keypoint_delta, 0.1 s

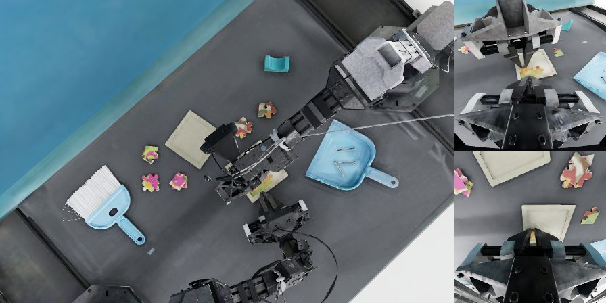R 46 1382 152, 1 100 0, 78 -1 62, 7. L 84 1380 111, -35 47 81, 92 0 40, 0. Camera 1396, 0 99 16, 100 0 0

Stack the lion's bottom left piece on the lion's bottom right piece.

R500491501501499501491500493 L500503501496502497496502496
